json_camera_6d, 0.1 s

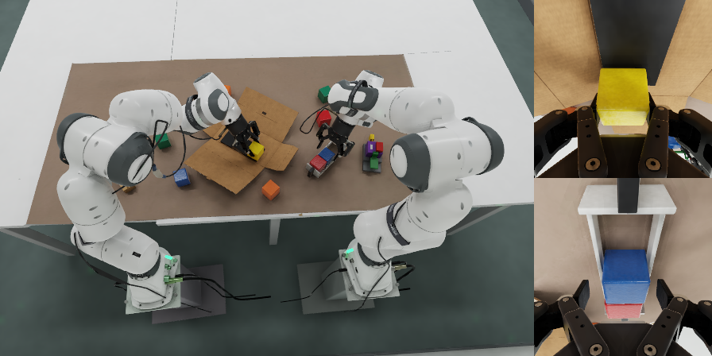R 235 -96 1230, -33 70 63, 73 61 -30, 79. L -46 -111 1229, 49 64 59, 53 -76 39, 50. Camera 1111, 1 -43 -90
{"right": {"position": [0.235, -0.096, 1.230], "rotation": [0.602, -0.363, 0.711, 0.729, 0.615, -0.303], "gripper": 0.079}, "left": {"position": [-0.046, -0.111, 1.229], "rotation": [-0.695, -0.123, 0.708, 0.526, -0.758, 0.385], "gripper": 0.050}}

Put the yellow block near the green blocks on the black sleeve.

{"right": {"position": [0.234, -0.090, 1.229], "rotation": [0.596, -0.378, 0.708, 0.733, 0.616, -0.288], "gripper": 0.078}, "left": {"position": [-0.038, -0.114, 1.234], "rotation": [-0.673, -0.112, 0.732, 0.527, -0.766, 0.368], "gripper": 0.009}}
